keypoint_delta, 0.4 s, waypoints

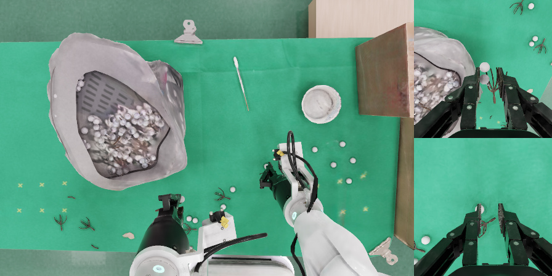R 128 842 -155, -8 98 18, 99 6 8, 22. L -99 639 -198, -5 100 8, 16 9 -98, 23. Camera 889, -6 99 -10, 100 6 0

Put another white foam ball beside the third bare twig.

R607486534504503498516496513 L500500500497498520504502480
